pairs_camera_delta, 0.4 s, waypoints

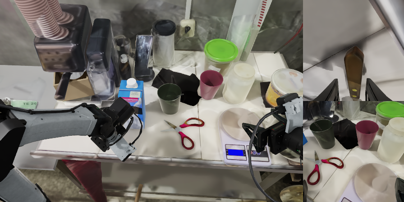R 297 51 577, -38 -37 85, 90 -37 24, 98. L -150 134 784, -9 29 95, -67 69 -28, 31. Camera 721, -4 -61 -79

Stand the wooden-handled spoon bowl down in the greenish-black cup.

R: grip=+1 | L: position x=-3 y=+5 z=+8 rotation rx=-0.4 ry=-0.4 rz=-1.4 grip=-1
